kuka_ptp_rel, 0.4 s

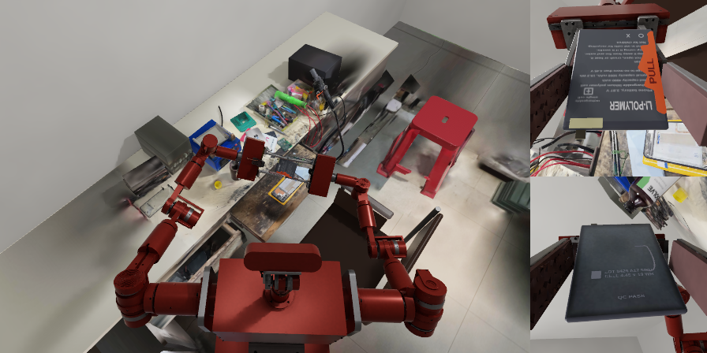R joints 146 -88 -96 -32 100 79 43, 551 -50 126, 18 98 6, -70 17 -69, 65. L joints -150 -98 121 -42 -91 70 121, 553 -14 137, -4 -95 -31, -67 25 -69, 64. Camera -166 29 1185, 54 2 -84, 3 -100 0

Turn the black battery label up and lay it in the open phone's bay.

R: PTP_REL {A1 0.00, A2 0.00, A3 0.00, A4 0.00, A5 0.01, A6 0.05, A7 0.00}
R: GRIP(89.7)
L: PTP_REL {A1 0.00, A2 0.00, A3 0.00, A4 -0.03, A5 0.03, A6 -0.03, A7 -0.05}
L: GRIP(22.8)
